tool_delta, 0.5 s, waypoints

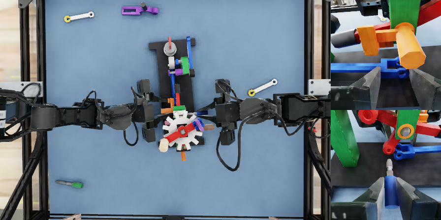R 92 654 -23, -85 51 -8, -10 -1 99, 13. L -9 666 -6, 93 35 12, 9 9 -99, 35. Camera 697, -3 100 -2, 100 3 0

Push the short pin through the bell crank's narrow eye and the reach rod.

R500500499500500500487 L502503505500500500465
